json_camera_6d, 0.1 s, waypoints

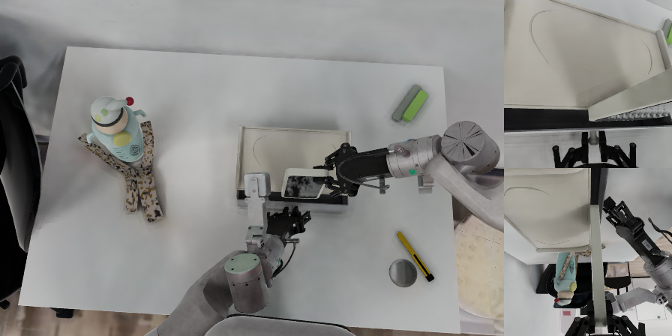R 123 12 901, -77 16 62, -4 95 -30, 13. L 80 93 1063, 34 -39 86, 92 -6 -40, 14. Camera 1081, 0 -30 -95
{"right": {"position": [0.123, 0.012, 0.901], "rotation": [0.638, 0.258, 0.726, -0.043, 0.953, -0.301], "gripper": 0.013}, "left": {"position": [0.080, 0.093, 1.063], "rotation": [-0.207, -0.920, -0.334, 0.916, -0.062, -0.397], "gripper": 0.014}}

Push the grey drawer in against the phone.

{"right": {"position": [0.123, 0.012, 0.901], "rotation": [0.632, 0.251, 0.733, -0.032, 0.954, -0.299], "gripper": 0.000}, "left": {"position": [0.080, 0.100, 1.063], "rotation": [-0.201, -0.925, -0.322, 0.916, -0.061, -0.397], "gripper": 0.000}}
